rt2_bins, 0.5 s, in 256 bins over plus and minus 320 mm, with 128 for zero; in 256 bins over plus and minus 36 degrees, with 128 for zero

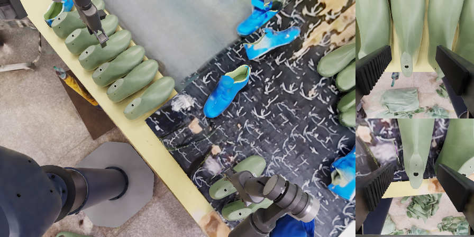R 478 -375 134, -8 0 -100, -13 -99 1, 61. L 455 342 144, -9 0 -100, 0 -100 0, 61. Camera 366 -218 1060, 13 15 -98, 76 -64 0

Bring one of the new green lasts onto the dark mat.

0 127 127 103 128 128 128 44 128 128 128 128 128 128 44
